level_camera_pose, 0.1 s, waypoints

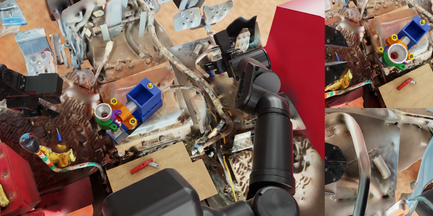R 197 1145 760, -32 82 48, 88 7 48, 5. L -309 807 393, 23 96 19, -2 20 -98, 28. Camera 1167, 0 90 44, 100 0 0
R549786440468582548588507548005 L423702348523596519498520402028

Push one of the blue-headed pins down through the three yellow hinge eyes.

R551778438468582548587506548000 L434700353526593527497528404028
